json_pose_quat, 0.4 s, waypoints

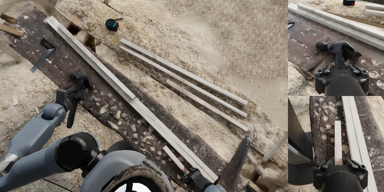R 189 -166 12, 7 42 -91, 98 -18 -1, 23. L 160 557 6, 56 28 -78, 45 -89 0, 29. Camera 123 46 1211, 20 16 -97, 63 -77 0
{"right": {"position": [0.189, -0.166, 0.012], "rotation": [0.141, -0.752, -0.623, -0.163], "gripper": 0.023}, "left": {"position": [0.160, 0.557, 0.006], "rotation": [0.075, -0.918, -0.217, -0.323], "gripper": 0.029}}

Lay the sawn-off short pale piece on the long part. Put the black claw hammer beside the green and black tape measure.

{"right": {"position": [0.192, -0.168, 0.011], "rotation": [0.138, -0.752, -0.624, -0.164], "gripper": 0.001}, "left": {"position": [0.160, 0.557, 0.005], "rotation": [0.075, -0.919, -0.211, -0.324], "gripper": 0.000}}
